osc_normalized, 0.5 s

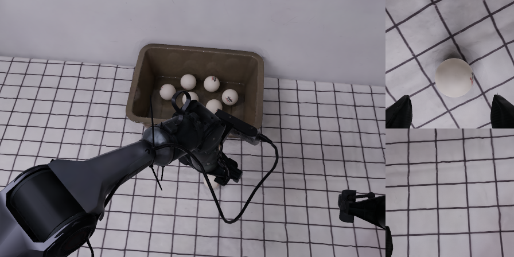R 274 -293 144, 49 1 -87, 1 -100 0, 100. L 335 6 81, 11 -11 -99, -45 -89 5, 58. Camera 2 8 815, 50 5 -86, 11 -99 0

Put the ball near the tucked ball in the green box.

[0.000, 0.000, 0.000, 0.000, 0.000, 0.000, -1.00, 0.023, -0.047, -0.327, 0.007, -0.006, 0.002, -0.07]
